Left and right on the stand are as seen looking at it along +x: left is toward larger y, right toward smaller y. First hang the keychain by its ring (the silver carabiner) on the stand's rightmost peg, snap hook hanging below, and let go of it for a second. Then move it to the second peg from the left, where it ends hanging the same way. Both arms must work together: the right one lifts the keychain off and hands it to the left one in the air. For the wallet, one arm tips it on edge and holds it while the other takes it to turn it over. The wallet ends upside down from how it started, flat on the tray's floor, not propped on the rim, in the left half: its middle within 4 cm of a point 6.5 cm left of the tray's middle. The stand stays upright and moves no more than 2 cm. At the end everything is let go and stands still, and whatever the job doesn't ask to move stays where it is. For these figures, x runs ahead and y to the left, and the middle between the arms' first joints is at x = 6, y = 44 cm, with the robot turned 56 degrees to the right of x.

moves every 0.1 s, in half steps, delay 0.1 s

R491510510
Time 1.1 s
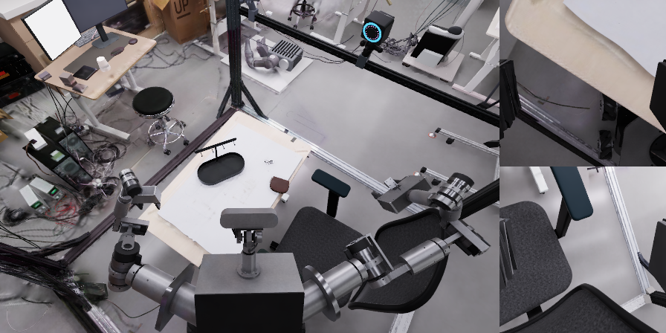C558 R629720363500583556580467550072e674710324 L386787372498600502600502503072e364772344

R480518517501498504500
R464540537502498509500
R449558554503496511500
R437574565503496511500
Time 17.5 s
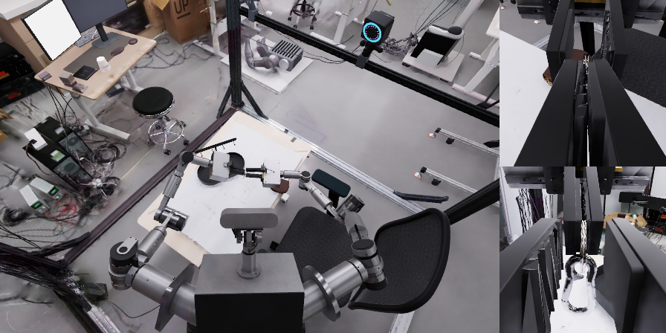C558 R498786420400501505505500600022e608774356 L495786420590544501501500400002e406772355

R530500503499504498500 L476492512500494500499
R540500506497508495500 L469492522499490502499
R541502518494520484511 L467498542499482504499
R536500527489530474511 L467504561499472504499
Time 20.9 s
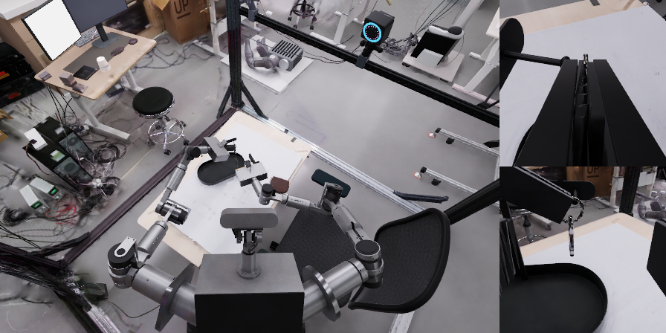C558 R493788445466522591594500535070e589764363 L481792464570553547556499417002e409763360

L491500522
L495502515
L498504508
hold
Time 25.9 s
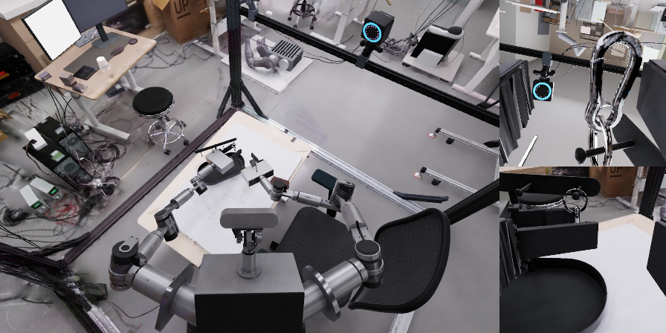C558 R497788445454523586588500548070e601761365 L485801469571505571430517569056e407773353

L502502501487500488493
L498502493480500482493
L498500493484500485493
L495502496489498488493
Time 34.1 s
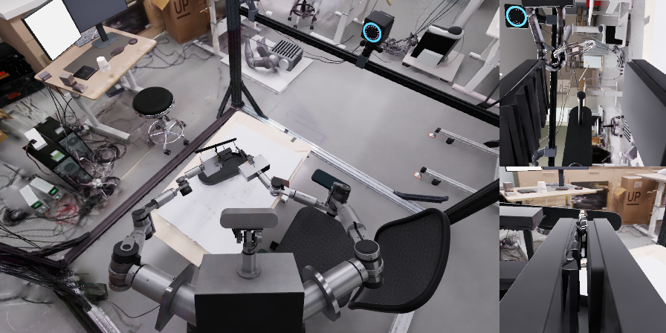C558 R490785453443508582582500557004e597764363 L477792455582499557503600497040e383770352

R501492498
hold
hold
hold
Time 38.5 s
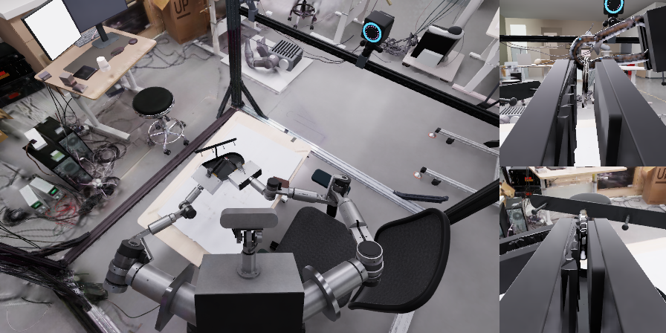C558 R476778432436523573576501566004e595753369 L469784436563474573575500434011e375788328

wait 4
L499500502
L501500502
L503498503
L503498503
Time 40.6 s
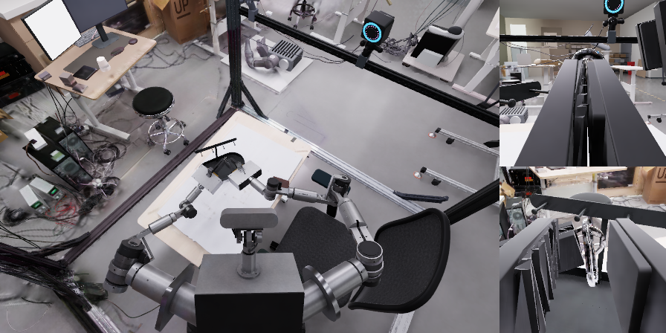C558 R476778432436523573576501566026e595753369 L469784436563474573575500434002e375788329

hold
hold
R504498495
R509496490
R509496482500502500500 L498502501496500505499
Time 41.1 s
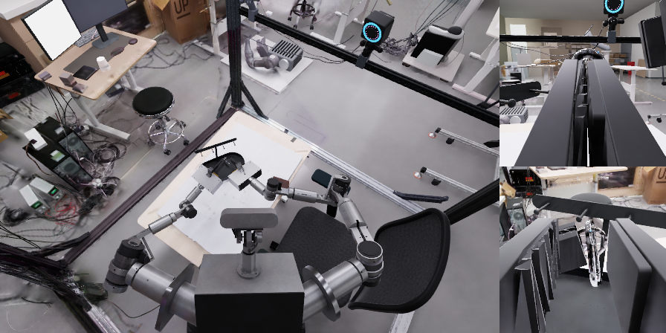C558 R476777431436523573575501566026e595754369 L469784436563474573575500434002e375788329

R513500479500506500500 L493502502491502510499
R497508476500514500514 L480500505482504518499
R481514480500520500514 L471504508476506526499
R463522483500526500519 L466496509473508528499
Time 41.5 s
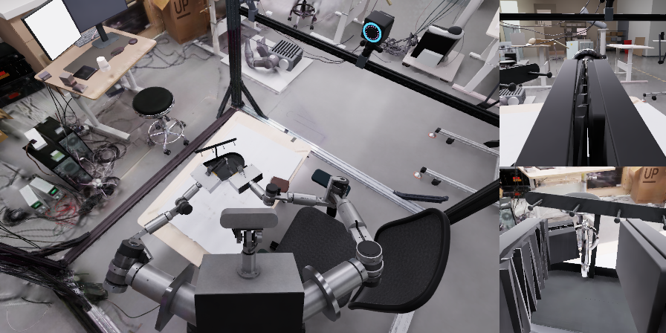C558 R477778427442522579580499559038e592756367 L468786437568490573573502432002e373789326

R474516490500516500516 L474494505482504518499
R467518486499516502500 L466498511479502521499
R468522495500524500512 L464508508467508534499
R458524486498524499512 L456496514468508538499
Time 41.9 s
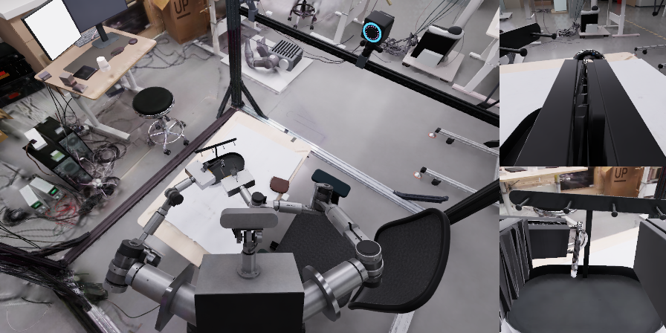C558 R472782426456522587589499545060e577762360 L462788437572519567568501427002e379792324

R471516492500518500508 L456496514467510540499
R478510491499510502500 L458496515467510540499
R490504497 L462492516471508535499
L467492513474506530499
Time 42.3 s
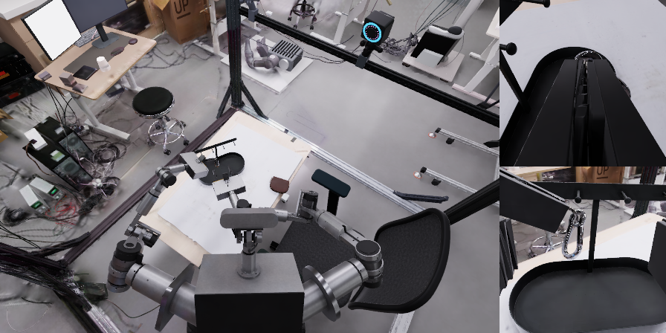C558 R466785425466522591594500535071e564763353 L453789439565555553562501422002e375779342

L478494510484504520499
L488492507490504512499
L495498503494502505499
L499496502
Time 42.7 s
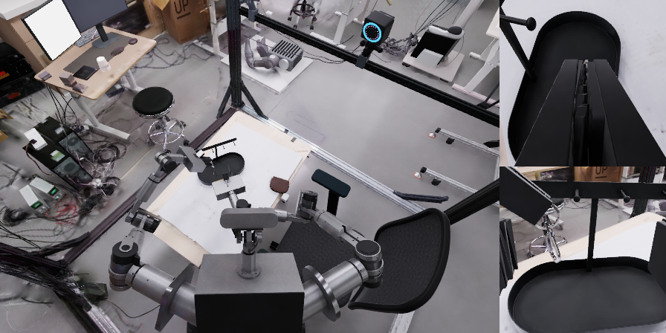C558 R466785425466522591594500535071e563763353 L449789441558569543560499420002e377770352

hold
hold
hold
hold
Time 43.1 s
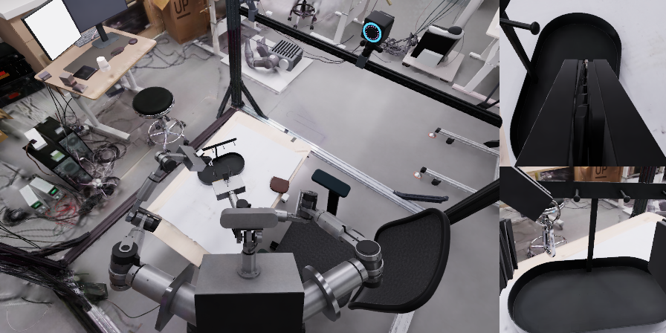C558 R466785425466522591594500535071e563763353 L449789441558569543560499420001e377769353

hold
L505502512
L510504522
L516504532
L519504541
L510502538
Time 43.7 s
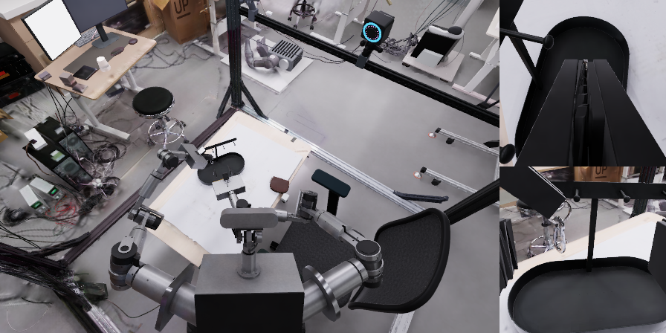C558 R466785425466522591594500535071e563763353 L451790446558569543560499420001e380767355

L501498534
L493498529
L490498526
L491500522
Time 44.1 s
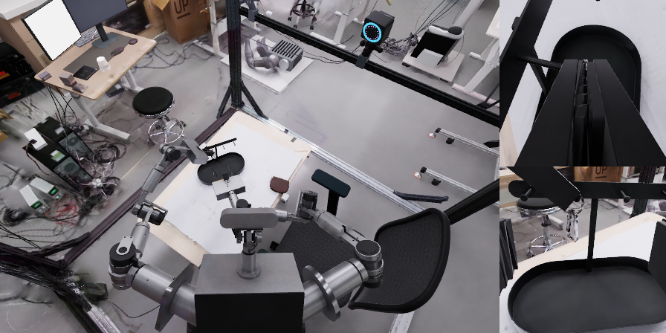C558 R466785425466522591594500535071e563763353 L452790453558569542560499420002e384763358

L492500521
L494502513
L498506508
L499504504
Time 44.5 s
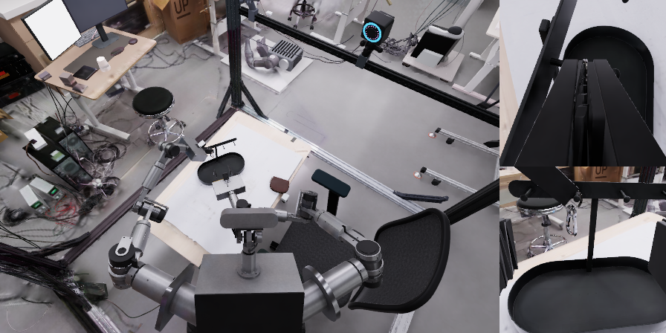C558 R466785425466522591594500535071e563763353 L450790457558569543560499420002e385761360

hold
hold
hold
R513504498504496495500 L500500500500500500514
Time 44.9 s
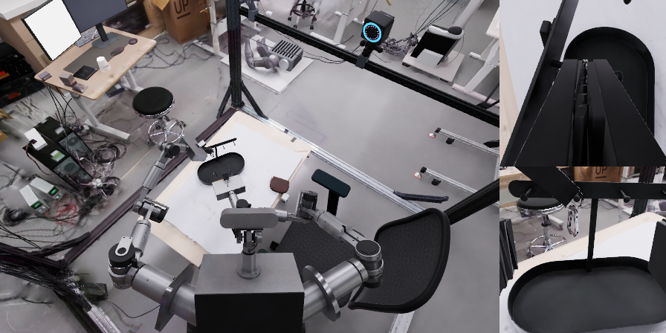C558 R466785425466522591594500535071e564763353 L450791457558569543560499420002e385761360

R526506497507494490500 L500500500500500500513
R555514497513490477500 L497496497500500500505
R577520493518484466500 L493490494
R604528495525480459492 L488480484
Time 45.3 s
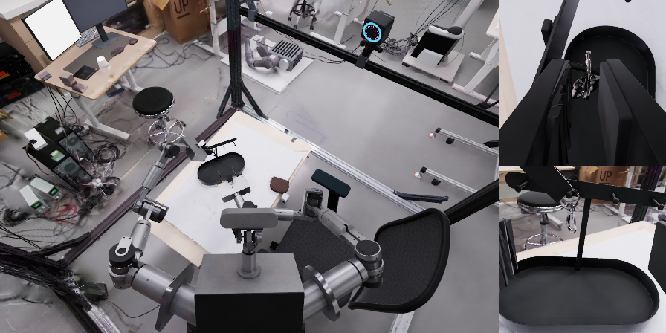C558 R473786423462519591590486540071e574764357 L449790457558569543560499420014e384761360

R617530493528476454492 L485474475
R621532492529476450493e631458543 L492476458
R622532490529476450495e624446532 L498478443
R621528492531476451494 L517492436502500501500
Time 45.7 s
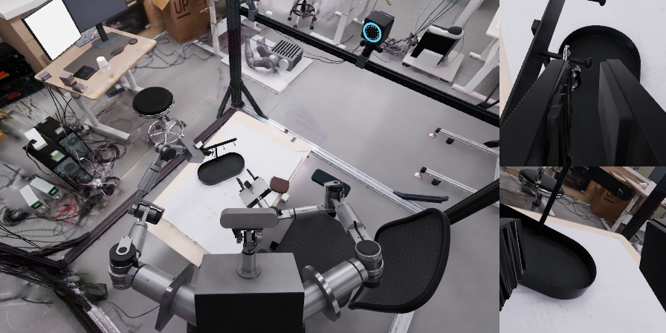C558 R497793421453516587571449548061e600759365 L448785449558569543560499420014e380763357

R623530492529476450495 L536502435504500499500
R624530491529476450493 L564518444507500496506
R623528492529476452494 L583530458510498495506
R624532491529476452494 L598542464512498493508
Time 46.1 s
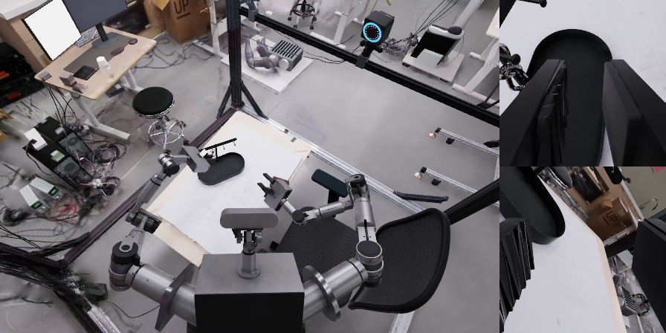C558 R522799418443516580537418543053e624747367 L457785438559566547561502421019e378771351

R623530492531476451495e582432483 L607546471515498492506e555558462
R617532493528478454494e566438482 L611548470513500491507e564558458
R609532492525480457500 L611546470513500491506
R587544494520486468500 L611546470513498491508
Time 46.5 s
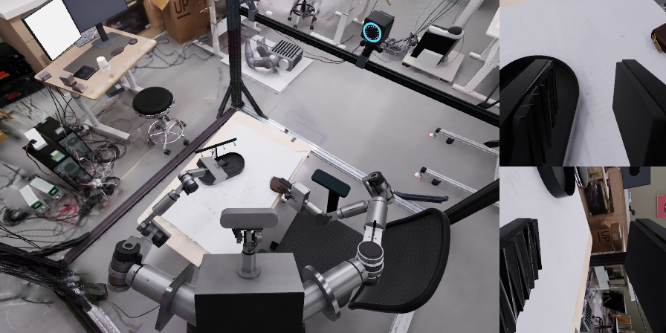C558 R546806416435521573499404527045e640736363 L479794433562556555563507422031e389782343

R566552496513490477500 L611548470513498491506
R541562495506494487500 L611546470513498491507
R526568497 L611546470513498491506
R516566496 L602548474512498493506
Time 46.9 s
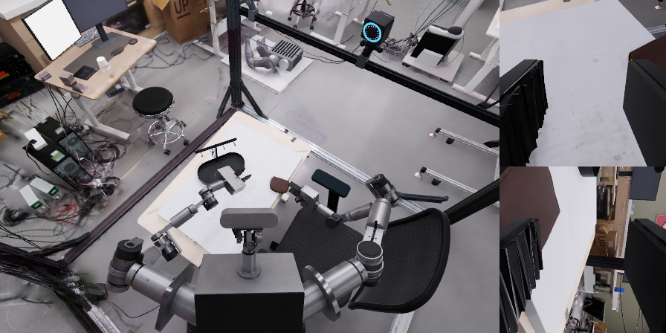C558 R559817416434524571484403518044e644737361 L502803428564545562565511425043e404790334

R512556495 L593550475510498493505
R507538498 L566548480506498493500
R505526497e484514506 L544546486503498497500
R502512499e488506507 L518534495
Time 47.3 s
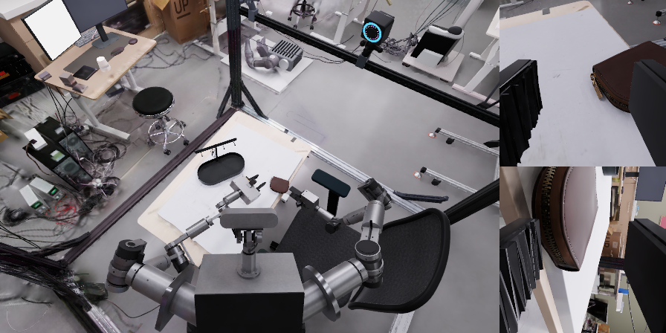C558 R561827415434524571484403518044e641743361 L519812423565538566567513427048e418793324

R499504498 L507522496e497500503
L501510498e489498509
hold
hold
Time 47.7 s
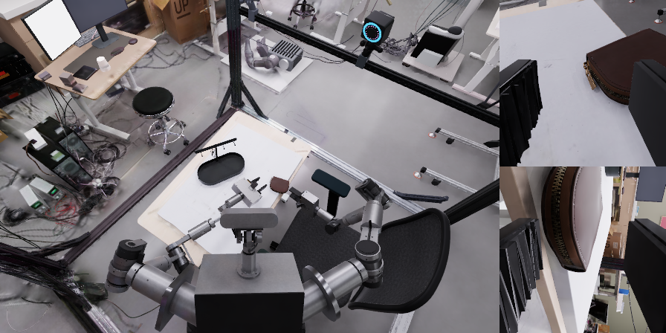C558 R561829414433525570483403518044e639744362 L521817423565538566567513427048e419793323

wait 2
R496506501502500501500
R493510502503500503500
R486518504505500506500
R479524506507500506500
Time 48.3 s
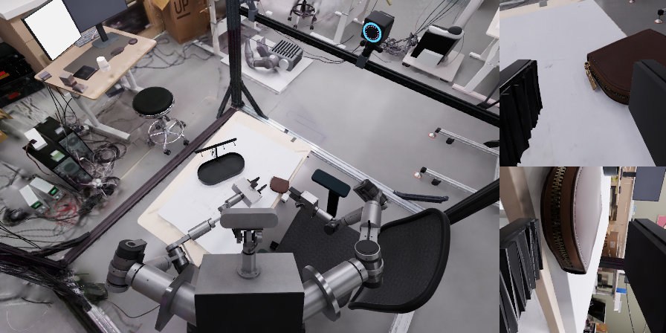C558 R560830416433522571485402516044e638747362 L521817423565538566567513427048e419793323

R476518510505500506500
R479512515 Le490496512
R480506517 Le488496513
R480502517
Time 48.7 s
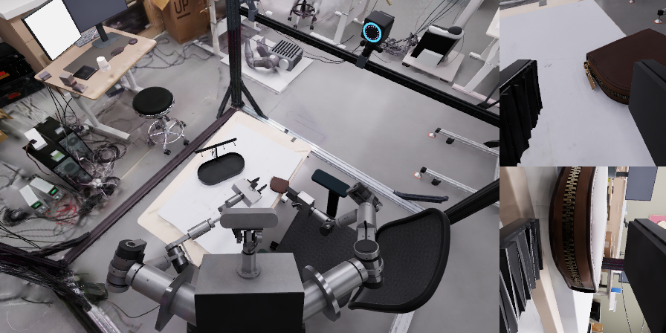C558 R556833418433518572488402514044e633753362 L520817423565538566567513427048e418793324

R488498513
R491498508
R497500503502500501460
R499500502502500501460
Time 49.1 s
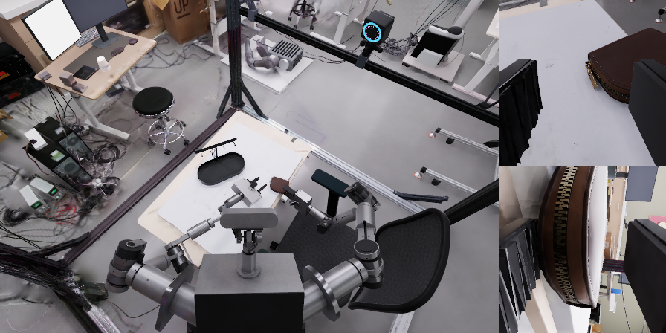C558 R553833420433518572488402513032e631753362 L520817423565538566567513427048e418793325

R500500500500500500481
R500500500498500499482
R500500500500500500482
R500500500500500500482
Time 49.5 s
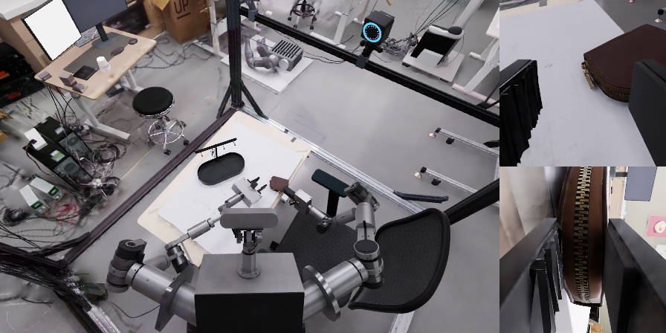C558 R553833421433517572488402513019e631753362 L520817423565538566567513427048e418793325

R498492501499500498490
R496482505497500497490
R493470508487500488490
R492460512479500479490
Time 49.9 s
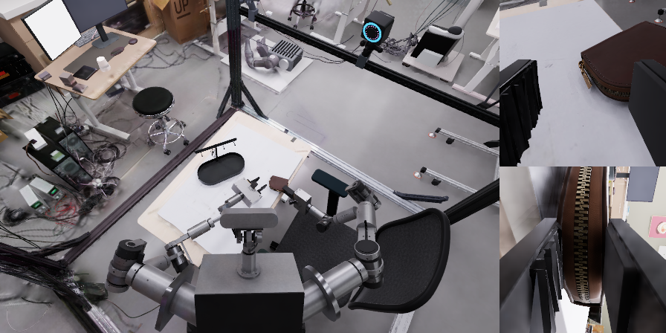C558 R552831421433522571485402516019e632748363 L520817423565538566567513427048e418793325

R488450519474500476490 L500500500
R486454521469502472490 L502500501e493496510
R481452523467502471490e460364530 L503500503e494494513
R478454525467500471490e415348533 L503498505
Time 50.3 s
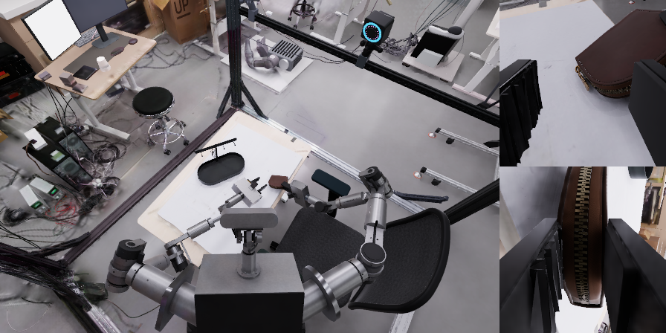C558 R550824423441551563466414537019e632726368 L521817423565538566567513427048e417792326

R477456529469500470490 L504498507
R474458530469500470490 L504498507
R472462531470500468490 L504498507
R471466533470500468490 L506498508
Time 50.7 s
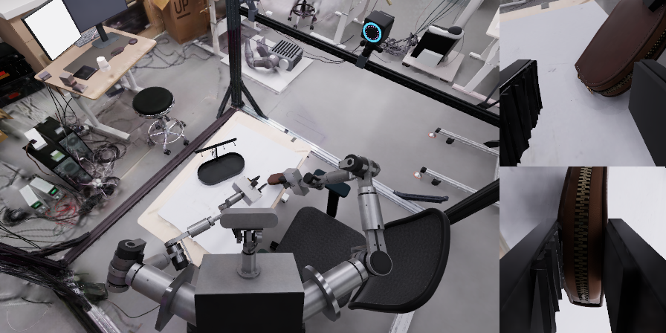C558 R547818428456577546449436558019e604697371 L521816425564538567567513427048e418791327

R470474533470498466490 L506498508
R470480533468496466490 L506498508
R471488529470496468490 L506498508
R475494528471498471490 L505498506
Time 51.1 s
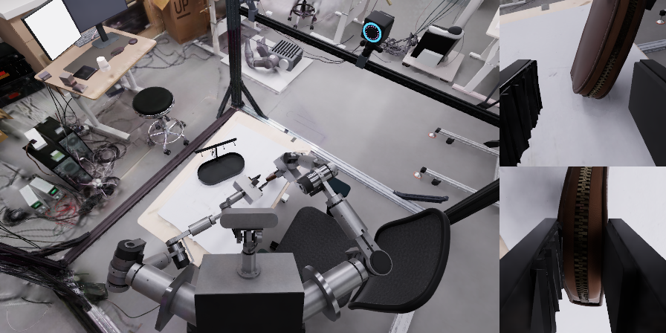C558 R541813434477594524438466571019e567693364 L522816426565538567567514427048e419790329

R481498522478500477490 L503500505
R489502516487500486490 Le492494512
R496504505493500494490 Le492494512
R502504501
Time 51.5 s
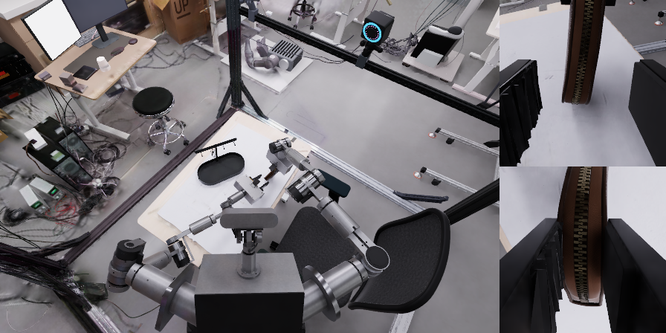C558 R537812438491599511434486574019e562707367 L524816426565538566567513427048e419789330

hold
hold
hold
hold
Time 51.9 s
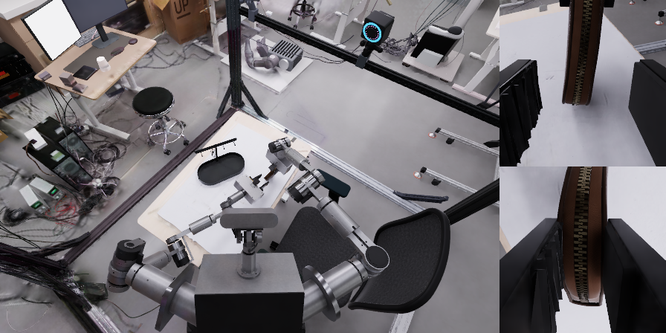C558 R537812438491599511434486574019e562709367 L523816427565538566567513427048e419789330

hold
hold
L505502504503502503500
L508504509505502504500
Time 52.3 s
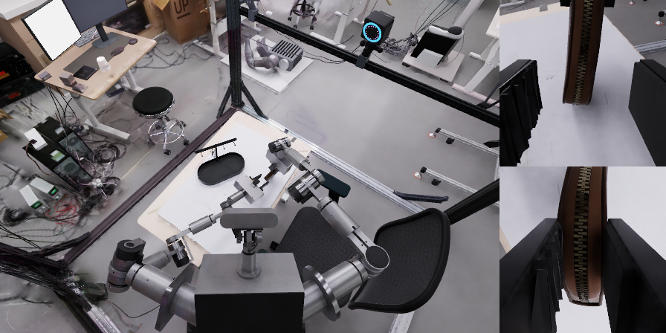C558 R537812438491599511434486574019e562709367 L523816427565538566567513427048e419789331

L513510519507502506500
L521514527510502509500
L526514531508500507500
L528518531507500506500
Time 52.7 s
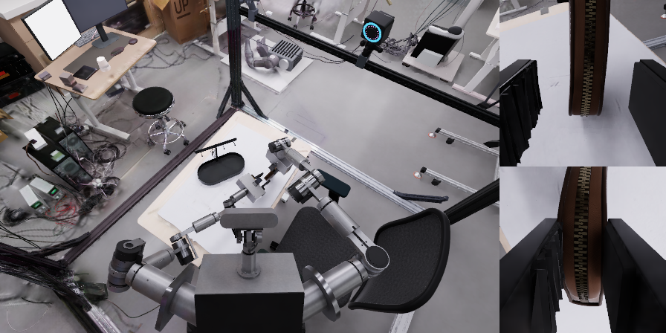C558 R537812438491599511434486574019e562709367 L527819431564537568565522427048e425786332

L526514526
L522510523
L516506517
L510502507
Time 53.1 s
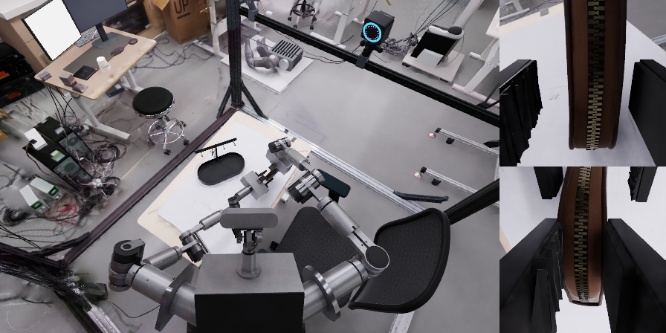C558 R537812438491599511434486574019e562709367 L531822437563537568564525427048e435781333

L505500504499500498460
L502500501498500499460
L500500500500500500476
L500500500502500501483
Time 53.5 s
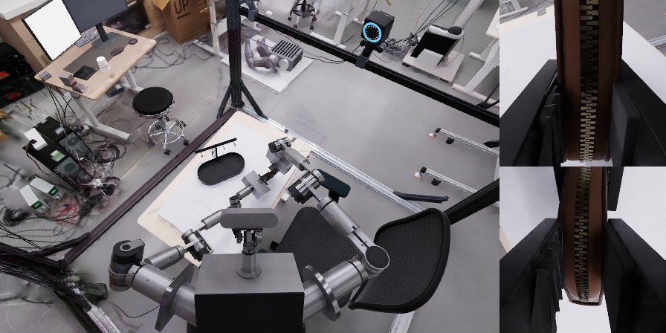C558 R538812438491599511434486574019e562709367 L533822437563537568564523427018e438780333

L500500500500500500483
L500500500500500500483e494498507
R500500500500500500527
R500500500500500500527
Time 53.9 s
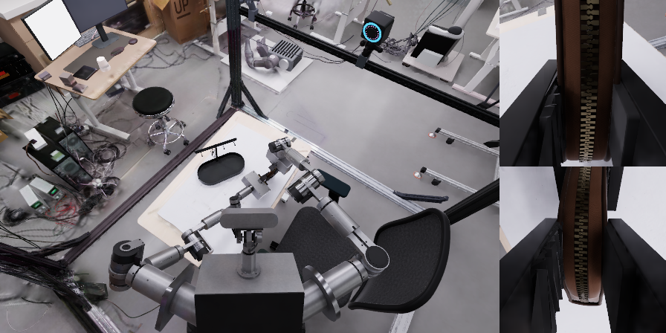C558 R538812438491599511434486574025e562709367 L533822437563537568565523427018e438780333

R500500500500500500514
hold
hold
hold
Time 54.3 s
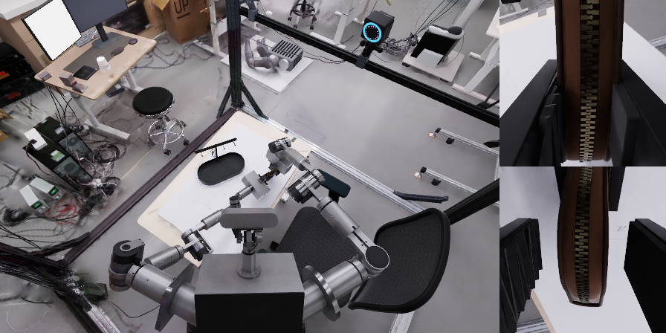C558 R538812438491599511434486574045e562709367 L533822437563537568564524427018e438780333

hold
hold
hold
hold
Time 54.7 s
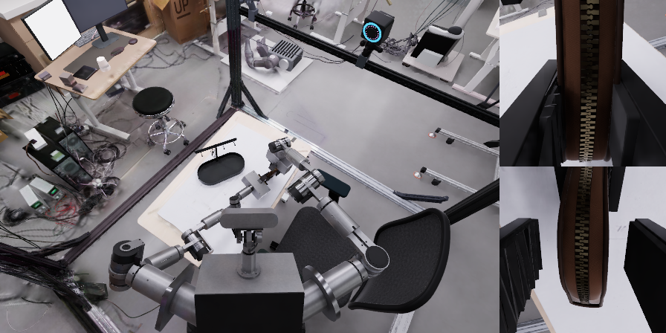C558 R538812438491599510434486574045e562708367 L533822437563537568565524427018e438780333

R500496500
R500492500
R505470497 L500498500
R507450496501498502500 L498496499
R520442497510498509500 L492486500
R531444494517500513500 L484474499
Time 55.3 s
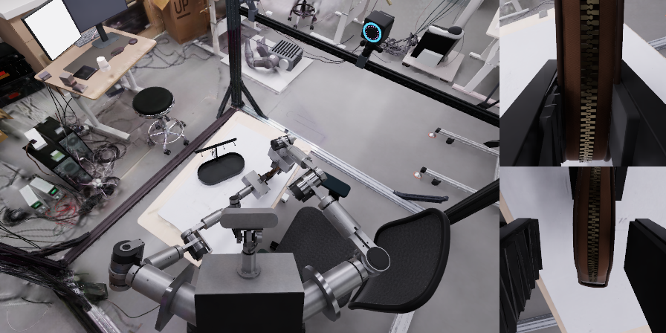C558 R540806438490599512434485573045e564701366 L532821437563536568565523428018e435780334

R543450494520502518500 L474462496498502499490
R550458494523502521500 L462458495494500498490
R554460493524502524500 L446468492484496491490
R552460492526500524500 L436478492474492482490
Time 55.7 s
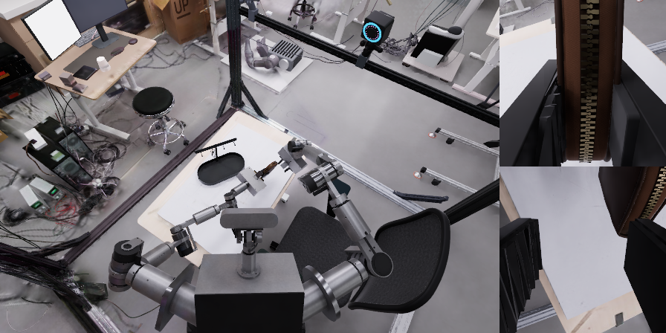C558 R549797437476593527437464569045e573681361 L525812437563538568566519428018e422781340

R552464494524502524500 L420494489462486474490
R548466493522502523500 L412506487453482469490e407504510
R535474496516502517500 L408510486449482466490e407502506
R522482496509502511500 L406510485449482466490
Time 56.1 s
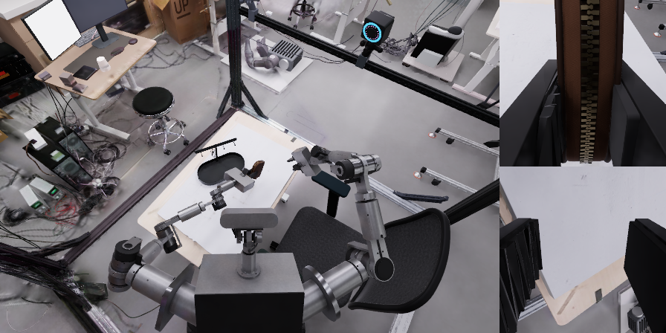C558 R560790435462582543445443561045e597671360 L508811435564544562574483435018e403783343

R509490498505500506500 L405512484448482466490
R502498499 L406512487448482466490
L406510487449480466490
L406510485449480466490
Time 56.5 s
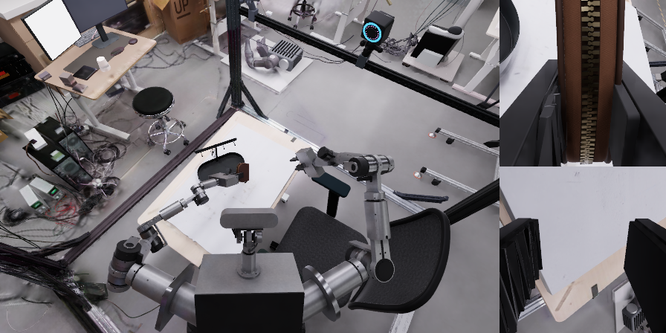C558 R562788435459579545447439560045e605671359 L488813433569550553572443460018e386782342

L406510485448482466490
L406510485448482464490
L409508492453482467490
L414510495455484470490
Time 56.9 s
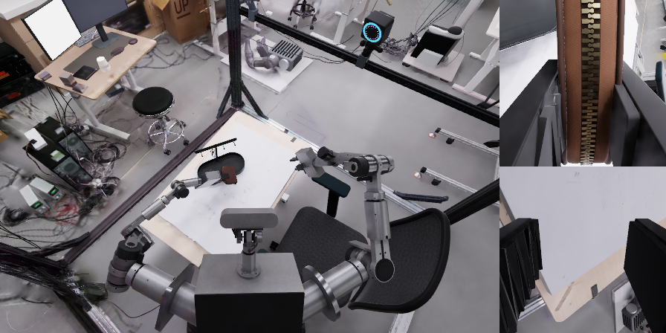C558 R562788435459579545447439559045e605671359 L469815430575549544556417497018e371780338

L427508514465488477490
L440508528477490485490
L455506545488496492490
L466506559
